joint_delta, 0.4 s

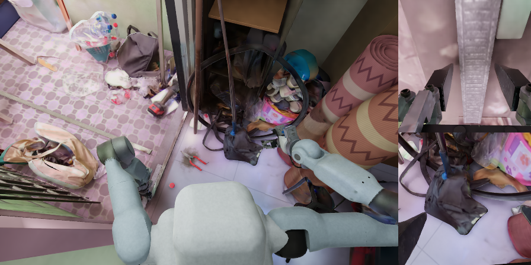R joints -46 -7 -11 125 96 -30 18, 420 -345 441, 54 12 -83, 27 -96 3, 101. L joints -13 -69 144 -78 -136 20 -1, 219 364 74, -32 14 -94, -40 -92 0, 46. Camera 25 22 1514, 39 -1 -92, -8 -100 -2

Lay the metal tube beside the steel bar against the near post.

L386505513405495528486501
